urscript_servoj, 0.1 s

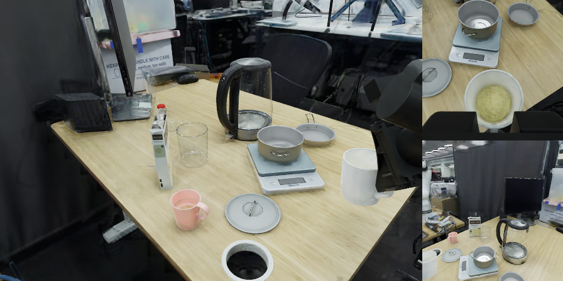R joints 34 84 55 -40 40 54, 288 95 141, 58 -38 -72, -49 -87 6, 7. Camera 207 536 443, 66 -57 -50, -67 -74 -4
servoj([0.5864, 1.4718, 0.9566, -0.6961, 0.6895, 0.9484])
rq_move(231)

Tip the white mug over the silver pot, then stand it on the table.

servoj([0.5857, 1.4425, 0.9983, -0.7084, 0.7112, 0.9448])
rq_move(255)
